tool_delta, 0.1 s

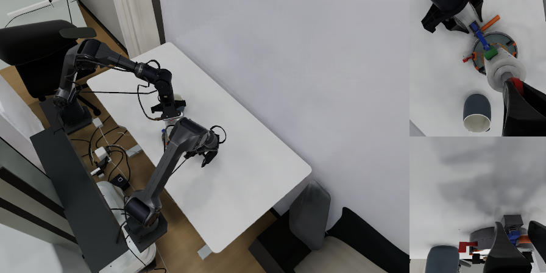R -69 1071 631, -46 81 36, -61 0 -79, 34. L -147 903 690, 1 100 -1, -96 1 -26, 8. Camera 1095, 0 84 55, 100 0 0

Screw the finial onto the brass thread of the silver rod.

R503500505501501501501 L501501502499499500492
